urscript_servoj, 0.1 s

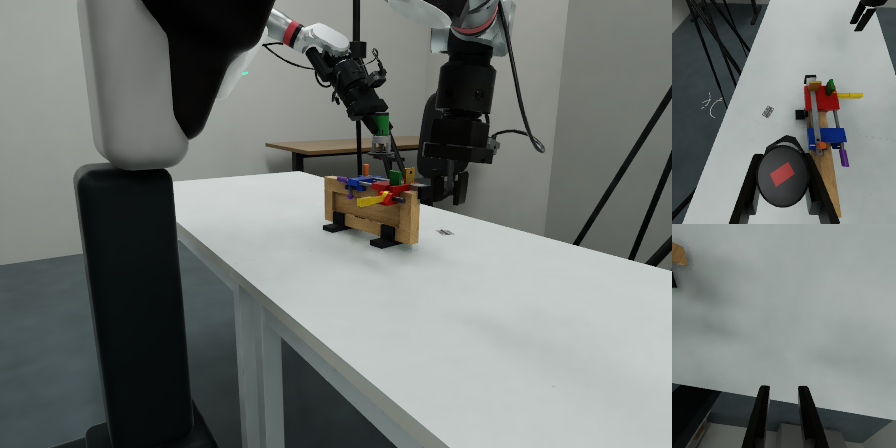R joints -39 -74 30 -111 -73 86 -59, 279 -313 171, 5 3 -100, 24 -97 -2, 30. L joints -96 72 -92 -85 -37 -36 -14, 451 123 258, 14 -81 -57, -99 -17 0, 36. Camera -296 -916 328, 49 83 -25, 86 -51 0
servoj([-0.6864, -1.2878, 0.5246, -1.9319, -1.2702, 1.5028, -1.0376]) # right
rq_move(103) # right
servoj([-1.6696, 1.2621, -1.6008, -1.4809, -0.6519, -0.6274, -0.2478]) # left
rq_move(72) # left

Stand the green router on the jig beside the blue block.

rq_move(101) # right
servoj([-1.7162, 1.1851, -1.5837, -1.4944, -0.6858, -0.7331, -0.1965]) # left
rq_move(130) # left
